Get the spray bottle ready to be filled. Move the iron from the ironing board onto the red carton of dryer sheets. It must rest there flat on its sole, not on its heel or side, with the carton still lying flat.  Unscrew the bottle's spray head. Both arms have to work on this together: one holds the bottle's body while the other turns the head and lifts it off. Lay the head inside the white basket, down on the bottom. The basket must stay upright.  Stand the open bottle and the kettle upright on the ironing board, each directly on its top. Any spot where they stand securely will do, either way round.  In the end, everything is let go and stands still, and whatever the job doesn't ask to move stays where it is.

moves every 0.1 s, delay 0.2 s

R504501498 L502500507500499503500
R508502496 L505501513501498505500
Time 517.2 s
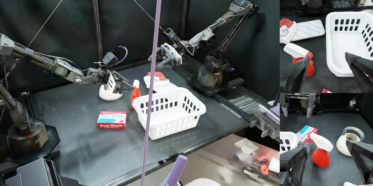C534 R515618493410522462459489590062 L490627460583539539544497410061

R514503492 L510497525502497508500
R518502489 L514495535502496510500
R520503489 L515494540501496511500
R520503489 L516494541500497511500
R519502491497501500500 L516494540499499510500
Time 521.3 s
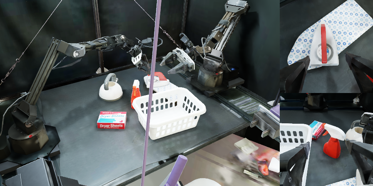C534 R528621486410521462459489591062 L514642520566575503505499400061

hold
hold
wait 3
L504498500500501500482
L507495501500501499482
L514503501500501499484
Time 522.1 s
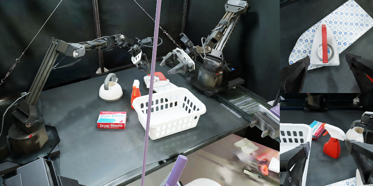C534 R528621486410521462459489591062 L514642521567574503505500400058

L519516502499501500493
L524530499
L527535496
L520528494
L515523495
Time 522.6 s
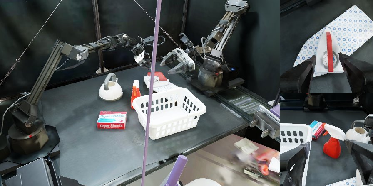C534 R528621486410521462459489591062 L519642523568573504504501400039

L512520497
L509519498
L507514497
L505513496
L505512496
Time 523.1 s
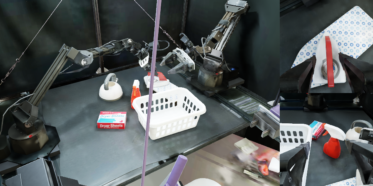C534 R528621486410521462459489591062 L523647523568573503504501400039

L504513496
L503512496
L503509497499500501461
L502505498499500500461
L501503500500500500476
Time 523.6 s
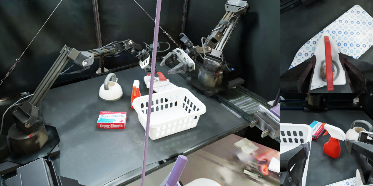C534 R528621486410521462459489591062 L524649522568574503503501400032

L500501500500500500491
L500501500500500500491
L499501500500500500491
L500495500
L499492500
L500483499
L500476499
L500475499
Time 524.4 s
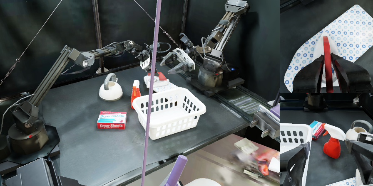C534 R528621486410521462459489591062 L525649522567574502504500400010

L500477500
L500481501
L500487500
L500491499
L500492500
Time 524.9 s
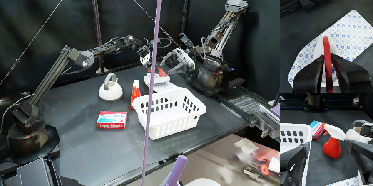C534 R528621486410521462459489591062 L525643522567574502504500400010

L500491500
L500492500
L500491500
L500493500
L500492501
L500492501
L500493500
L500495501
L500496501
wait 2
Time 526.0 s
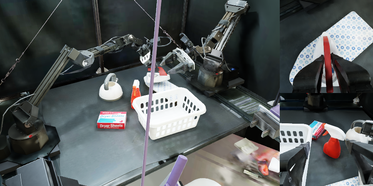C534 R528621486410521462459489591062 L525642522567574502503500400010

hold
R503500496 L499495498
R506501492 L497490496
R515501481 L493477491500498500491
R522501475 L490472487499497501491
R519499478 L492479488
R519499477 L493480487
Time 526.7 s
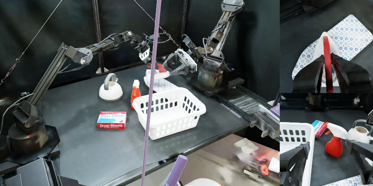C534 R532622482410521462459488591062 L523635521568573504505501400010

R519500476 L491482486498499501491
R521499473 L492483487
R522498473 L492482487499498501491
R521498474 L492485486498498502491
R519498476 L489490482
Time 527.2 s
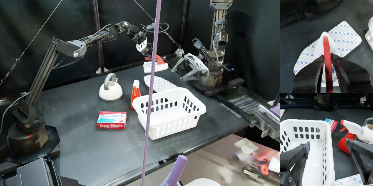C534 R541622471410522462459489590062 L520622516569573506508501400010

R516498480 L486497479498499502491
R508499490 L480504473498498502491
R503499495 L478508468499498501491
R500499497 L483510475
R500498498 L483512474498498501491
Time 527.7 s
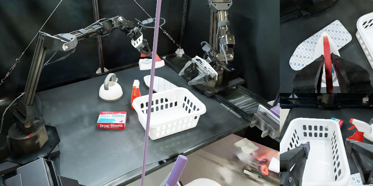C534 R547622464410522462459488590062 L513615508568573508511501401010

R500498498 L479514471498498502491
R500498498 L483514476498499502491
R488498504498500498500 L483514474498499502491
R477499510498499495500 L480516470498498502491
R477500512498500496500 L483516475498499502491
